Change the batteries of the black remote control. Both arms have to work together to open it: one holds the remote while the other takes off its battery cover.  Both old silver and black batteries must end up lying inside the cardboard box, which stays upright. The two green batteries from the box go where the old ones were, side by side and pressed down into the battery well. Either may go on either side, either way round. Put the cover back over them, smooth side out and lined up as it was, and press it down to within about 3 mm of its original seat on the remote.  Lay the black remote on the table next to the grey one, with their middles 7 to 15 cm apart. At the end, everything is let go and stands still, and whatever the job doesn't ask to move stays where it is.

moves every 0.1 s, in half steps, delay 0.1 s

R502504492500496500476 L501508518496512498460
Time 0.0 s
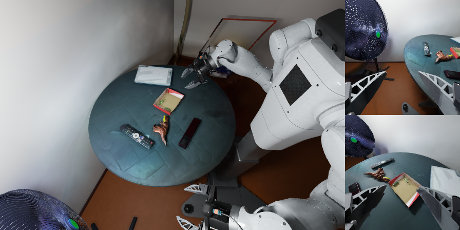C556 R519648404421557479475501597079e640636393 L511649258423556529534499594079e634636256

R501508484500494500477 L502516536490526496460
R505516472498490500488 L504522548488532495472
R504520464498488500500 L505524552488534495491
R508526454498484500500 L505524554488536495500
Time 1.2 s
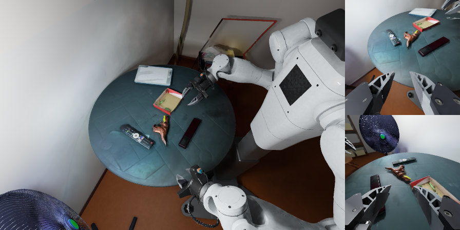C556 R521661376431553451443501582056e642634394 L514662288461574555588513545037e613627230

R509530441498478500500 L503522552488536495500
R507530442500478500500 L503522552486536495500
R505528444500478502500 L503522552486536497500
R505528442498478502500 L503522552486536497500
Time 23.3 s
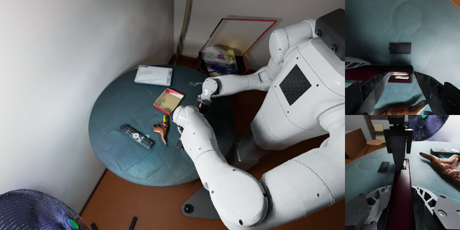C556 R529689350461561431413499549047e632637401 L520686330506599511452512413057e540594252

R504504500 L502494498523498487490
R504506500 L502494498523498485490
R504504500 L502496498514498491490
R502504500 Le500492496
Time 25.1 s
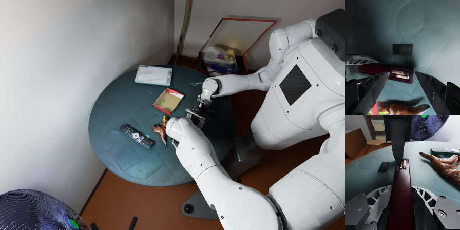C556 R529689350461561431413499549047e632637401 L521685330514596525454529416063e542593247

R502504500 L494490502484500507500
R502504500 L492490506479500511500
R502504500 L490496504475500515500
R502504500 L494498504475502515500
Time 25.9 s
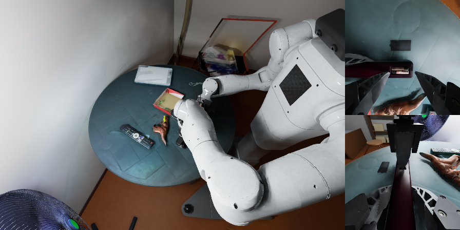C556 R529689350461561431413499549047e632637401 L518684331500600500451500413063e537590259

R502504500 L500510498
R502504500 L500506498
R502504500
R502504500
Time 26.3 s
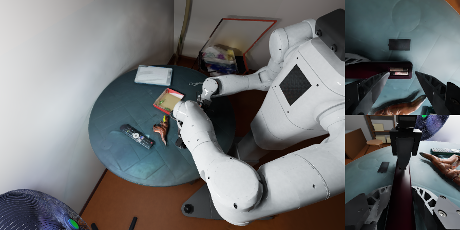C556 R529689350461561431413499549047e632637401 L518686331500600500452500412063e537591259

R502504500
R502504500
R502504500
R502504500
R502504500
R502504500 L500500500
R502504500 L500502502
R502504500 L500504502
R502504500
R502504500 L500502500
R502504500 L500502500
R502504500 L500504500
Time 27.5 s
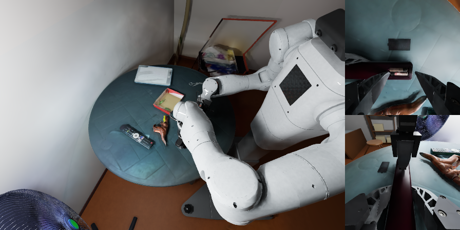C556 R529689350461561431413499549047e632637401 L518686331500600500452500412063e537591259

R502504500 L500504500
R502504500
R502504500
R502504500
R502504500
R502504500
R502504500
R502504500
R502504500
R502504500 L500500504500500500481
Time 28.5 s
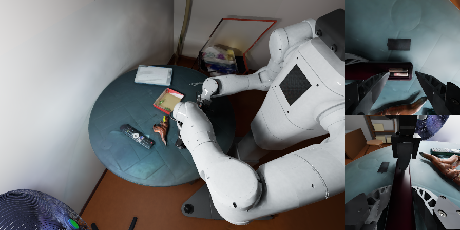C556 R529689350461561431413499549047e632637401 L518687331500600500452500412063e537591260

R502504500 L502500508500500500481
R502504500 L500500504500500500488
R502504500 L500500502500500500488
R502504500 L500498502510500494488
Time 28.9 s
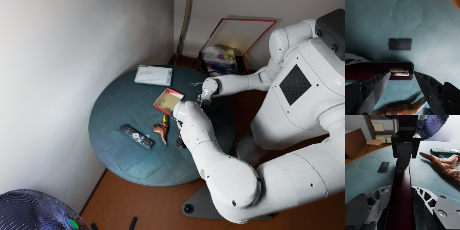C556 R529689350461561431413499549047e632637401 L518687331500600500452500412057e537592259

R502504500 L500496502519500489490
R504504500 L500494502523498487490
R504504500 L500492500523498487490
R502504500 L500492500525498487490
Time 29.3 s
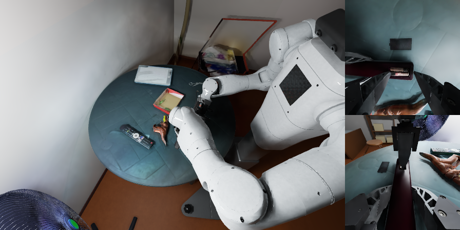C556 R529689350461561431413499549047e632637401 L518686331508599514452517414057e539592253

R502504500 L500492500525498487490
R504504500 L500496500514498491490
R504504500 Le498492498
R502504500 Le496490502
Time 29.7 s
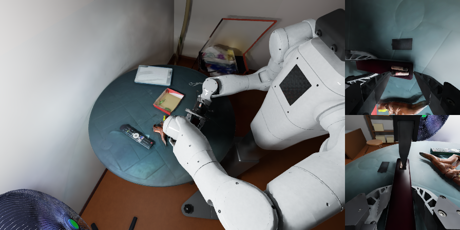C556 R529689350461561431413499549047e632637401 L518685331514596525454529416056e541593248

R502504500
R504504500
R504504500
R502504500
R502504500
R504504500500500498514 L502498502502500500514
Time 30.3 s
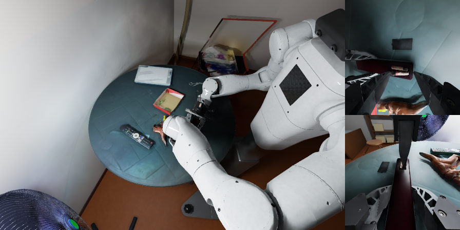C556 R529689350461561431413499549047e632637401 L518685331514596525454529416056e541592248

R504504500500500498510 L502498502502500500509
R502502498498500498505 L500500500
L498500496
hold
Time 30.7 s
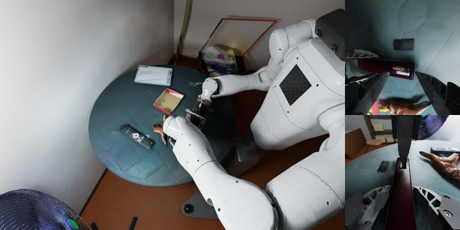C556 R530689350461561431413500549056e632637401 L518685332514596526454530416064e541592248

hold
R498476496 L497480488498496498476
R496452492 L497462478498490496476
R492454490508486506500 L488460451498478496487
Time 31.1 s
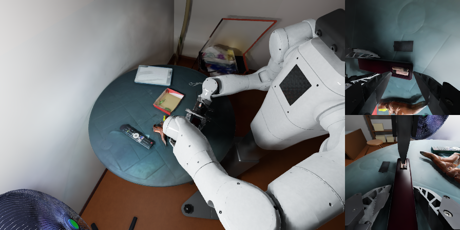C556 R530686349462562431413501549056e630637403 L518681329515595525458530414042e542590245

R491472488516474507500 L484466427496468492500
R487480487518470509500 L484472415494466490500
R487482487518468509500 L484472417496466490500
R487484487518468509500 L488476416495466488500
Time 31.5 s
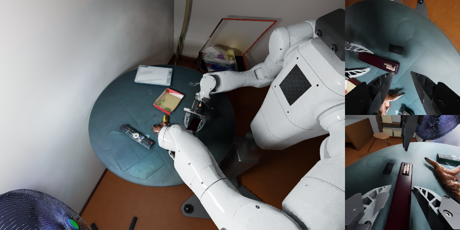C556 R529683348473570434405492530056e623636408 L516675314516595527482529406041e547585235

R485486485518468509500 L488478414493466488500
R485488483520468507500 L493488440494464490500
R483488485520468507500 L494494468496464490500
R483488485518468509500 L501496482495466488500
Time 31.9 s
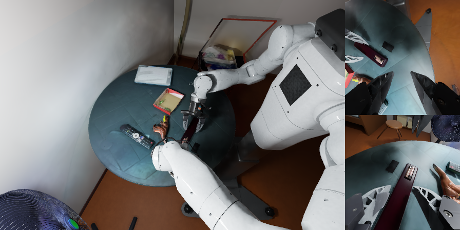C556 R528682345485579440401486506056e610635412 L514672302517594528510527404041e552582228

R483490485518468509500 L497498478493466488500
R485490483518470507500e425476524 L497498478495466488500
R485488483518470507500e421472524 L499498480496466490500
R483490489520468509500 L499498480494466490500
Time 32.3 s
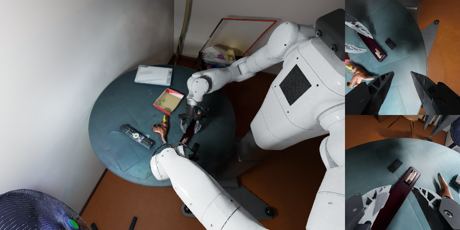C556 R526681342494586449403482482056e597632415 L514672298518594529537521409041e554581226

R485490485520466509500 L501498480493466488500
R485490483520468507500 L499498480495464488500e515512487
R485488479518468507500e424466502 L499500480495464488500e515514487
R485488479518468507500e422460504 L501500484497466488500
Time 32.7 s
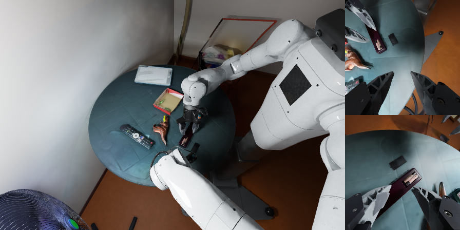C556 R524681339500592461411483458056e584629414 L514671294518594530561513422041e556582223

R483490489520468509500 L499498482495466488500
R485488487520468507500 L499498480495464488500
R487488481518468507500e437466481 L499500482495466488500
R485488479518468507500e435460483 L501500482495466488500
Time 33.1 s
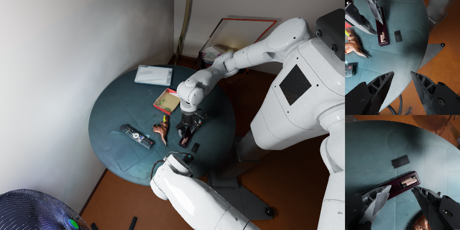C556 R522680338503597476424487437056e572623411 L514671291518593532580505440041e559582222

R483490485520468507500 L501500482495466488500
R485490483520468507500 L499500488498482494500
R487490481518468507500e445460473
R487490483518468507500e443450475
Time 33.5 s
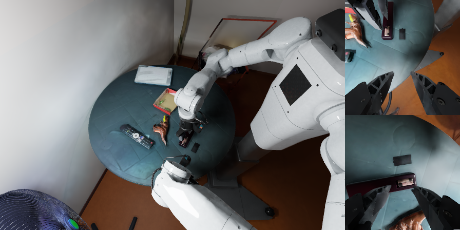C556 R520680335503600492440495420056e561616407 L514671288518593533588500452041e560582220

R485490487518470507500
R491490488510482506500
R498494492502494502500e486484495
R500496496e492488500
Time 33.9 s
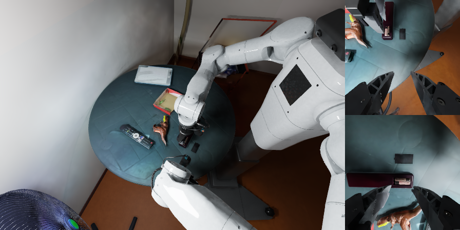C556 R519679334500600500452500412056e555611403 L514671288518593533588500452041e560582220

R498496498
R498496498
R500496498
hold
hold
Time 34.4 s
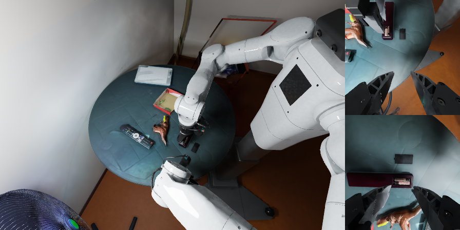C556 R518679334500600500452500412056e554610403 L514671288518593533588500452041e560582220

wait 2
R506510498
R512518497
R514522497
R514520497e486476503
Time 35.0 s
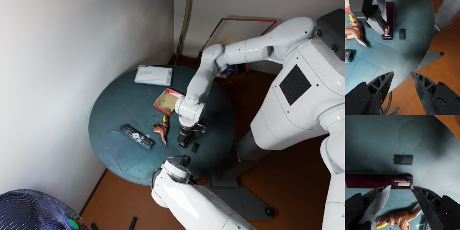C556 R519681333500600500452500412056e554609403 L514671288518593533588500452041e560582220

R510514498e480464503
R496506508
R500508504
R504510502
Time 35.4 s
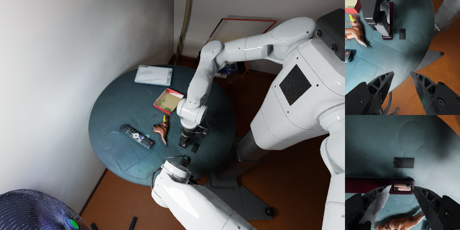C556 R521683333500600499452500412056e552605404 L514671288518593533588500452041e560582220

R502512502e484472499
R502514500e482468497
R492506508
R496502502
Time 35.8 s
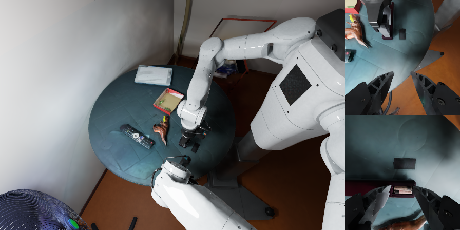C556 R521685333500600500452500412056e550602404 L514671288518593533588500452041e560582220

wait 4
R500502498
hold
hold
Re494488498
Re494488498
hold
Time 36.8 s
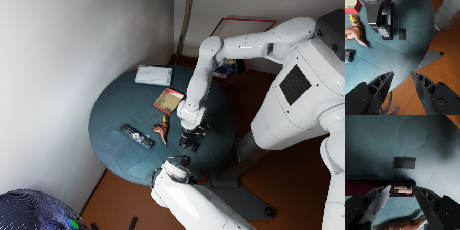C556 R521685333500600500452500412056e549601404 L514671288518593533588500452041e560582220

hold
hold
hold
R502500500
R502498500
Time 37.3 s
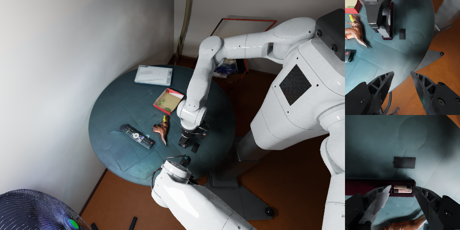C556 R521685333500600500452500412056e549601403 L514671288518593533588500452041e560582220

R500498500500500500490
R502498500500500500490e494486498
R502498500500500500494e494486498
hold
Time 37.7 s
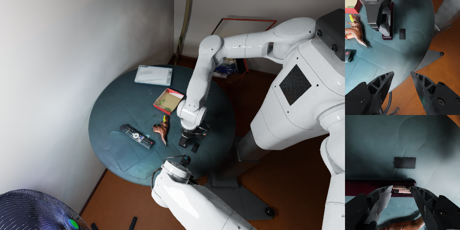C556 R521685333500600500451500413046e549600403 L514671288518593533588500452041e560582220

R498496498
hold
hold
R500502500
R502504500
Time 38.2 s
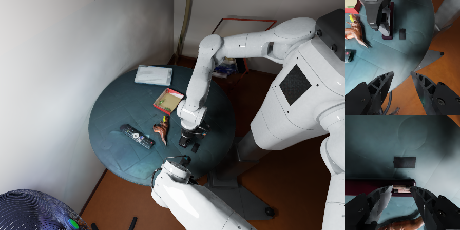C556 R521685333500600500451500413046e548599403 L514671288518593533588500452041e560582220

R500506500
R500506500e492484494
R500504500e492482494
R496500504
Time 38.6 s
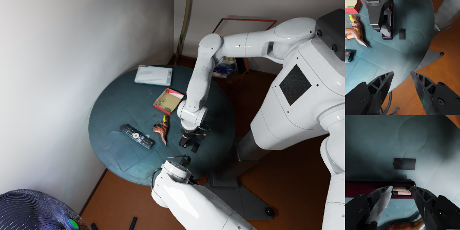C556 R522686333500600500452500412046e548598403 L514671288518593533588500452041e560582220

hold
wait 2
R498502500
hold
R500502500500500500489
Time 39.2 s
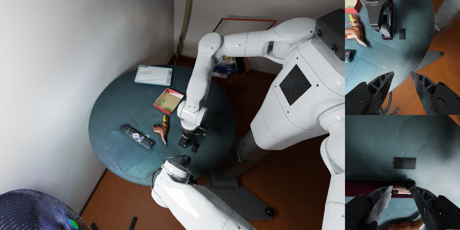C556 R521686333500600500452500412046e547597403 L514671288518593533588500452041e560582220

R500502502500500500489
R500502502502500500491
R500502502502500500492
R502502502500500500492
